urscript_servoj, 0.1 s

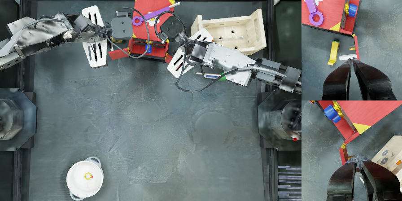R joints -25 3 21 -9 44 23, 197 -91 139, 26 28 -93, 74 -67 0, 0. L joints 34 0 14 -8 56 27, 213 107 191, 8 -35 -93, -99 -16 -3, 0. Camera 3 4 952, 7 -2 -100, 0 -100 2
servoj([-0.4420, 0.0547, 0.3659, -0.1548, 0.7690, 0.3976]) # right
rq_move(255) # right
servoj([0.5891, -0.0003, 0.2473, -0.1417, 0.9689, 0.4789]) # left
rq_move(255) # left

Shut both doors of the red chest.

servoj([0.5905, 0.0543, 0.2521, -0.1416, 0.8938, 0.4055]) # left
